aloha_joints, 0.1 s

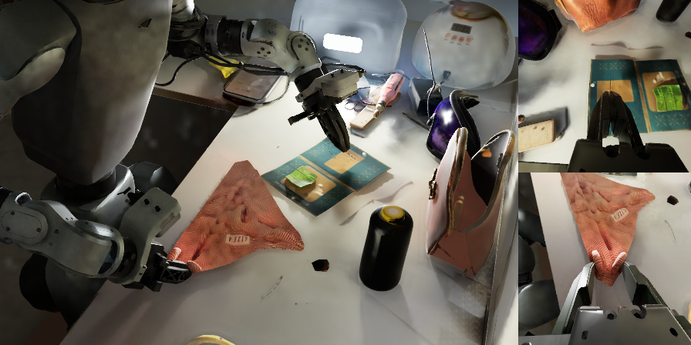R joints 15 -29 2 -27 -13 10 65, 137 -113 10, 23 67 -70, 95 -32 1, 36. L joints 0 36 16 -16 -12 40 -43, 259 223 21, 66 -38 -65, -49 -87 1, 2. Camera 478 -605 638, -32 72 -62, 91 41 0
[0.009, 0.636, 0.277, -0.285, -0.204, 0.694, -0.747, 0.02, 0.266, -0.505, 0.036, -0.476, -0.225, 0.179, 1.136, 0.44]

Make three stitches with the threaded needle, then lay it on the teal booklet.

[0.002, 0.633, 0.268, -0.271, -0.201, 0.684, -0.746, 0.00, 0.266, -0.505, 0.036, -0.476, -0.225, 0.179, 1.136, 0.00]
